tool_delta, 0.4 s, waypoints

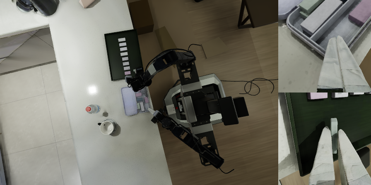R -21 1194 262, -35 78 52, -13 -59 80, 6. L 79 1213 -17, -71 41 57, 63 0 78, 0. Camera 1234, 0 100 9, 100 0 0

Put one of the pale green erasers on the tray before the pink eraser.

R497494507499499500494 L491501499499497500500
